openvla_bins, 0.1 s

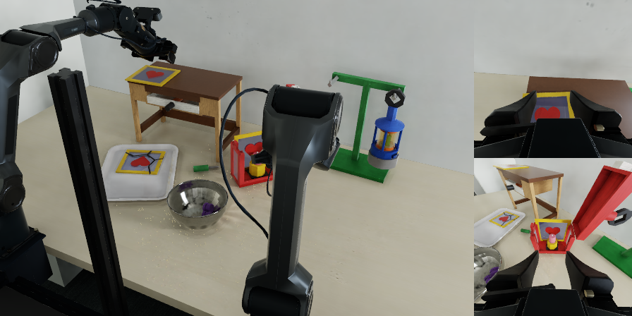R 90 -13 1067, -30 1 95, 94 -18 30, 49. L -211 -280 1280, 33 23 92, 91 18 -37, 62. Camera 706, 0 -84 -54

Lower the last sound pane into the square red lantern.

128 128 128 128 128 128 128 129 131 126 131 129 132 153
